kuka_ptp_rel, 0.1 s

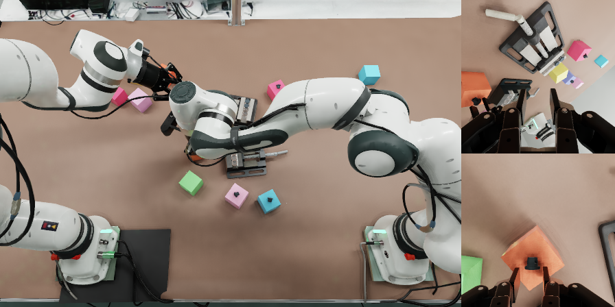R joints 47 51 26 -74 -23 119 13, 309 147 81, -1 -1 -100, 89 -46 -1, 31. L joints -8 5 -16 -134 -67 138 -11, 473 202 193, 1 -70 -71, 65 -53 54, 32. Camera -85 24 1035, 36 1 -93, 0 -100 -1

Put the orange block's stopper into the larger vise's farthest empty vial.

R: PTP_REL {A1 0.01, A2 -0.08, A3 -0.08, A4 -0.18, A5 0.07, A6 0.12, A7 -0.01}
R: GRIP(31.3)
L: PTP_REL {A1 0.02, A2 0.13, A3 0.01, A4 0.07, A5 -0.08, A6 0.00, A7 0.07}
L: GRIP(30.9)
